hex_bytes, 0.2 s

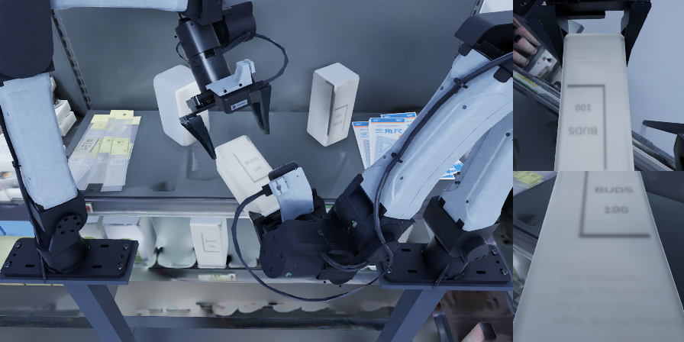R 25 502 419, -46 38 81, 85 -8 52, 68. L -29 408 489, 37 80 -47, -85 9 -52, 98. Camera 581, 0 70 71, 100 0 0

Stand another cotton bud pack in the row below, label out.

8008008008008008008428047BF893839803805000
